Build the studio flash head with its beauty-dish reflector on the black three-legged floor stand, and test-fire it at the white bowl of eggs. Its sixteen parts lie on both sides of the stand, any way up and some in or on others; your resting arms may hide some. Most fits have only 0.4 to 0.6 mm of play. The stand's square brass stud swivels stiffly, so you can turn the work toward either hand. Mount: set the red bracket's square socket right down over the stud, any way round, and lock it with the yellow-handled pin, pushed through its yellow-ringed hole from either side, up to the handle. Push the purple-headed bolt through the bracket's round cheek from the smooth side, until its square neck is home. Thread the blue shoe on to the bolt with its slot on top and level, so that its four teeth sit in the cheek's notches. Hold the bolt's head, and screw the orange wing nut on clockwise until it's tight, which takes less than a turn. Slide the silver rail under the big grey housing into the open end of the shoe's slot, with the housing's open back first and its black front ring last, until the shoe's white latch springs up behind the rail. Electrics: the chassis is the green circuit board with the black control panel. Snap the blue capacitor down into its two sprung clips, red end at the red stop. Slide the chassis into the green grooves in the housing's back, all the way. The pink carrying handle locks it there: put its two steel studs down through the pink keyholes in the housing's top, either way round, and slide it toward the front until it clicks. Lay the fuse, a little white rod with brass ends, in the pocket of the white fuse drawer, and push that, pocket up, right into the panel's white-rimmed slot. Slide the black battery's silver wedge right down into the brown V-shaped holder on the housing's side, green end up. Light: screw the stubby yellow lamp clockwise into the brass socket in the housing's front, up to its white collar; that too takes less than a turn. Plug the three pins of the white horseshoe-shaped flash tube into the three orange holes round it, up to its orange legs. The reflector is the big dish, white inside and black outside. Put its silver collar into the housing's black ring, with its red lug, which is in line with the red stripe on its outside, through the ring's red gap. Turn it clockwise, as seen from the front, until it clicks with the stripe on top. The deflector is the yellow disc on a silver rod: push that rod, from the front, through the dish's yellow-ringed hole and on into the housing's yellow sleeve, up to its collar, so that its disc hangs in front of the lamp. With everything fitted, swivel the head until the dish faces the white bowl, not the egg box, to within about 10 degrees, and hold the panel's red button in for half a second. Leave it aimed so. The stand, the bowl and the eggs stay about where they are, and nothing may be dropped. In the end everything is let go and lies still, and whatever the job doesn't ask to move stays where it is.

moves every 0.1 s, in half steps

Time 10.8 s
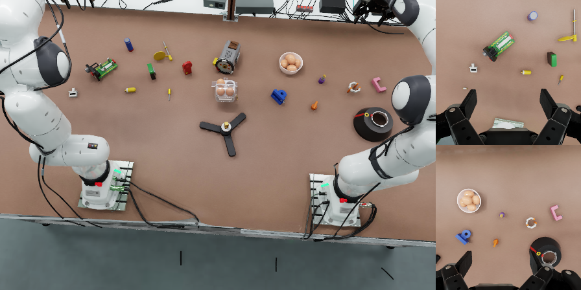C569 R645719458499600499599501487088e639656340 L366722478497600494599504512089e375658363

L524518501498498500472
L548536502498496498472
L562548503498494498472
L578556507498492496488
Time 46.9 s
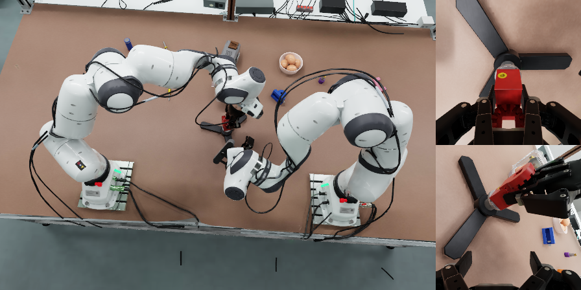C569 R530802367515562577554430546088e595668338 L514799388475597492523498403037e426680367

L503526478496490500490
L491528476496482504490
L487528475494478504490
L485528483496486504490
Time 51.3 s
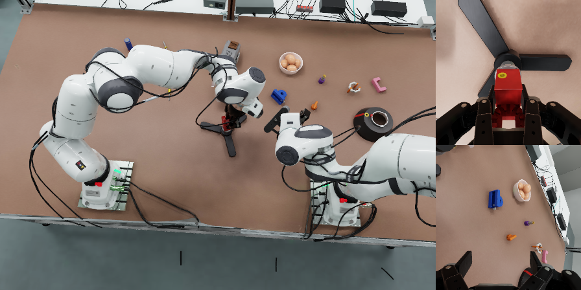C569 R585770382532566568554428544088e651658290 L514799388475597492526498404037e426680367

R563458523486516493500e548510502 L494542494
R571456529482520493500 L494542494
R568452539478522495500 L494542494
R564450549474524497500 L494542494
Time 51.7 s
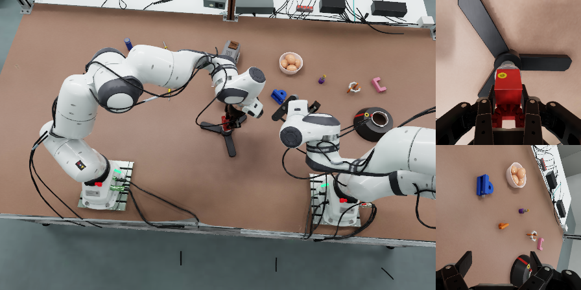C569 R595765386541570558556430545088e655659291 L514799388475597492526498403037e426680367

R558452554476524499500 L494542494
R555456566474524503500 L494542494
R553462572474524507500 L494542494
R547468572474524507500 L494542494
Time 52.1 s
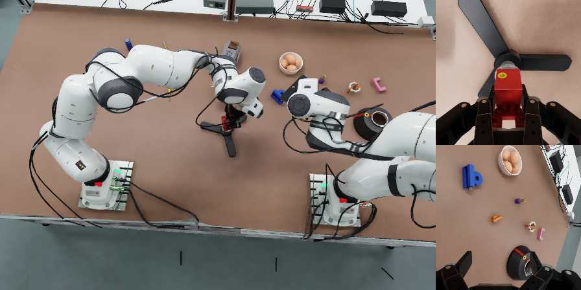C569 R604758395545577545563437546088e655659292 L514799388475597492526498403037e426680367

R541476578474524511500 L494542494
R535484585475524513500 L494542494
R532488591475524515500 L494542494
R528492597477522519500 L494542494
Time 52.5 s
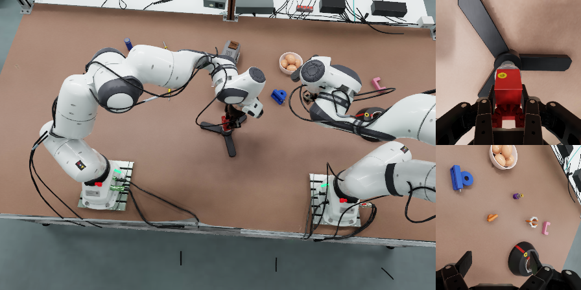C569 R610754406542585532573448545088e653657296 L514799388475597492526498403037e426680367

R524496603481520521500 L494542494
R520498609483518525500 L494542494
R513502582487514517500 L494542494
R515502583491512516500 L494542494
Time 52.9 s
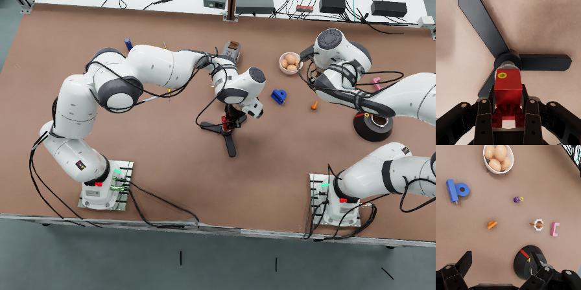C569 R614753418533592522582460541088e649655304 L514799388475597492526498403037e426680367

R516500587495512520500 L494542494
R518500597497512524500 L494542494
R528496605501514526500 L494542494
R532496607503514526500 L494542494
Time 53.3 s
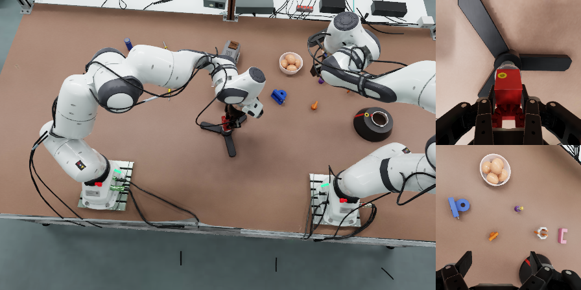C569 R616751430521595522589472536088e648654310 L514799388475597492526498403037e426680367

R525500585503510518500 L494542494
R523502575505508516500 L494542494
R521504565504508512500 L494542494
R518504557504506510500 L494542494
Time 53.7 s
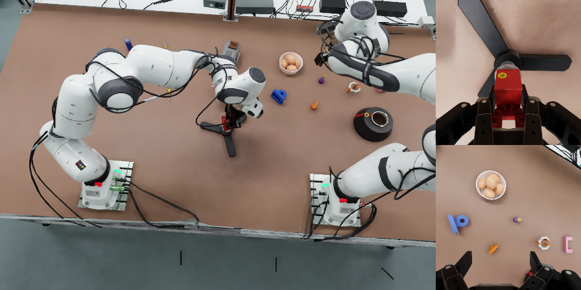C569 R619749439512596525593480532088e648654313 L514799388475597492526498403037e426680367

R522504551502506508500 L494542494
R520504545502504506500 L494542494
R520506541502504506500 L494542494
R518506537 L494542494
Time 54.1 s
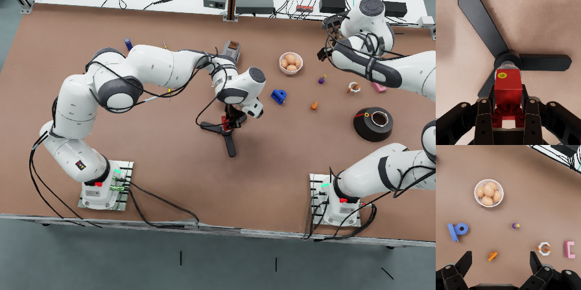C569 R621748444507596528594484529088e648654314 L514799388475597492526498403037e426680367

R517508533502504504500 L494542494
R517508531 L494542494
R517508531502502502500 L494542494
R517508529 L494542494
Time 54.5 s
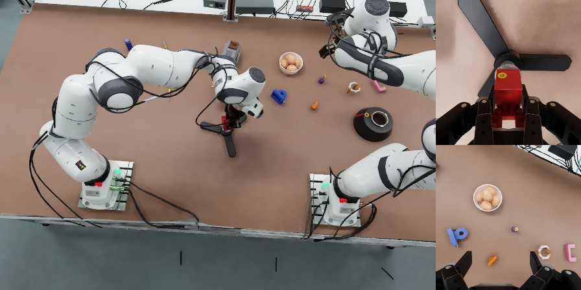C569 R622747446505595530595486528088e648654315 L514799388475597492526498403037e426680367

R515510523 L494542494
R513512519 L494542494
R509514518 L494542494
R509514518 L494542494
R509514518 L494542494
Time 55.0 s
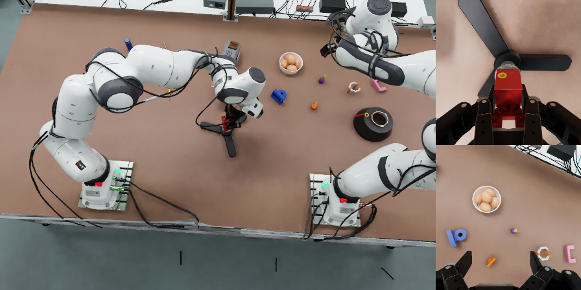C569 R623747447505595530595486528088e648654315 L514799388475597492526498403037e426680367

R507514516 L494542494
R502510512 L494542494
R498506506 L494542494
R496500502 L494542494
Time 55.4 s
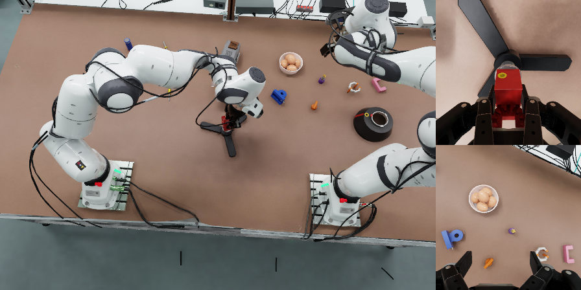C569 R625749449506595529595485527088e646653318 L514799388475597492526498403037e426680367

R496496498 L494542494
R496494494 L494542494
R498496494 L494542494
R498498492 L494542494
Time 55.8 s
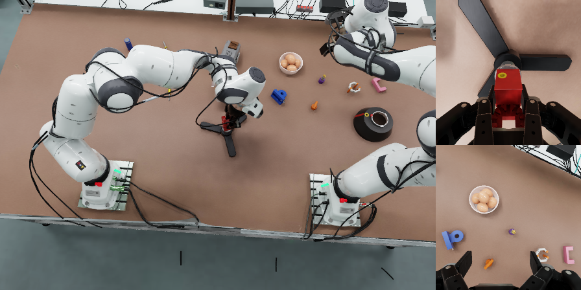C569 R624749450506595529595485528088e646653319 L514799388475597492526498403037e426680367

R500498492 L494542494
R500498492 L494542494
R500498492 L494542494
R500498492 L494542494
R500498492 L494542494
R500498492 L494542494
R500498492 L494542494
R500500492 L494542494
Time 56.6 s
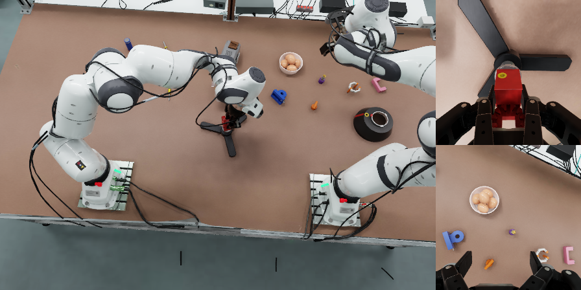C569 R624748450506595530595485528088e647653318 L514799388475597492526498403037e426680367

R502502492 L494542494
R502504494 L494542494
R500504496 L494542494
L494542494
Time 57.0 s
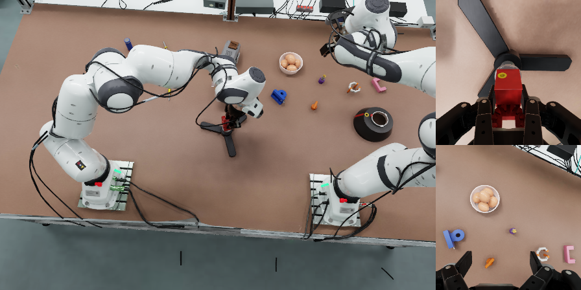C569 R624748449506595529595486528088e647653318 L514799388475597492526498403037e426680367

L494542494
L490536498498512502490
L488530502498524502490
L486530503498534502490
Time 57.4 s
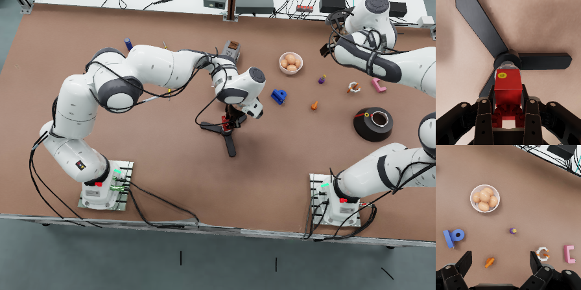C569 R624748449506596529595486528088e647653318 L514799388475597492521497402037e426680367

L486530503500538502490
L484530503500542502490
L484530503500542502490
L484536501500530502490
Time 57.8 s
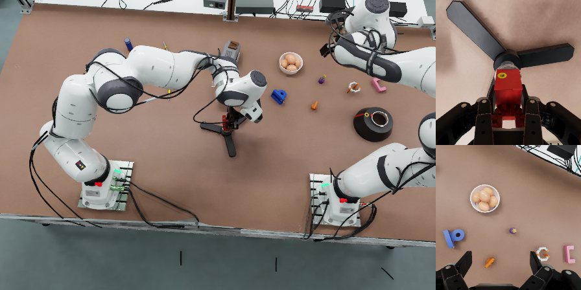C569 R624748449506596529595486528088e647653318 L514799388474596496504497400037e426680367

L486540499498518502490
L488544496498510502490
L488544496498508502490
L488544496498506502490
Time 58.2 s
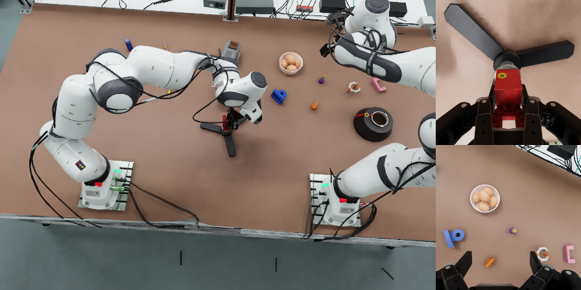C569 R624748449506596529595486528088e647653318 L514799388474596497501497400037e426680367

L488544496498506502490
L488544496498506502490
L488544496498506502490
L488544496498506502490
L488544496498506502490
L488544496498506502490
L490534496
L494522498500504500490
L496512498500502500490
L500500500
L500500500500500500524
L500500500500500500524
L500500500500500500524
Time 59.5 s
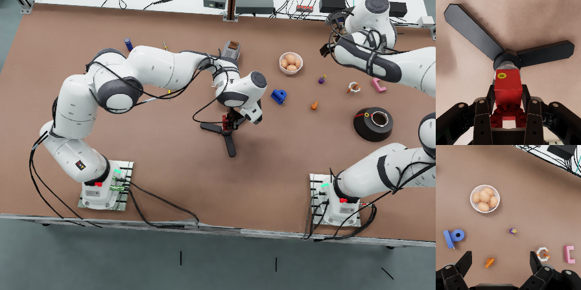C569 R624748449506595529595486528088e647653318 L514799388474596497501497400048e426680367

L500500500500500500519
L500496502500500500505
L500494502
L500492504
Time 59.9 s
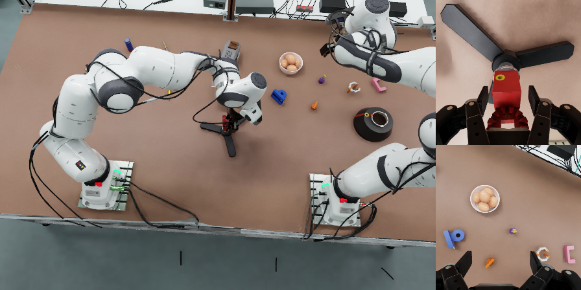C569 R624748449506595529595486528088e647653318 L514800387474596496501496400060e426680367

L500492504
L498494504
L496494504
L494496504
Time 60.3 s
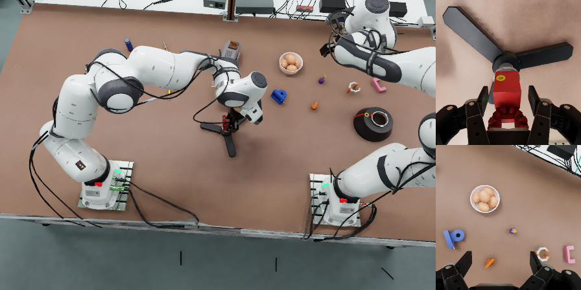C569 R624748449506595529595486528088e647653318 L514800387474597496501497400060e426680367

L494496502
L494498502
L494498502
L494498500
